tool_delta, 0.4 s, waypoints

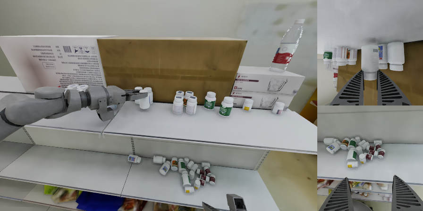R 282 725 292, -1 74 67, 100 2 -1, 119. L -78 256 558, 71 21 67, -69 2 72, 37. Base. Camera 855, 0 50 86, 100 0 0

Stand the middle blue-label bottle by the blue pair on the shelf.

R500500500500500500500 L495504501498498502463 B500500500
